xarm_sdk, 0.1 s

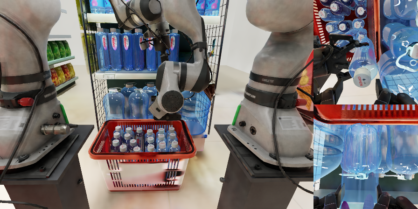R 371 -66 437, 95 0 -33, 0 100 -2, 58. L 359 -73 566, -2 -21 -98, 100 -8 0, 61. Camera -424 -3 735, 92 -2 -39, -2 -100 1
right.set_servo_cartesian([371.3, -65.9, 436.6, -177.3, 70.9, -177.3])
right.set_gripper_position(552)
left.set_servo_cartesian([359.3, -73.3, 565.9, -179.7, 12.0, 85.7])
left.set_gripper_position(581)

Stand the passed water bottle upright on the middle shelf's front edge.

right.set_servo_cartesian([369.4, -67.4, 439.8, -177.7, 70.9, -177.6])
right.set_gripper_position(169)
left.set_servo_cartesian([359.4, -73.3, 565.8, -179.7, 12.0, 85.5])
left.set_gripper_position(576)
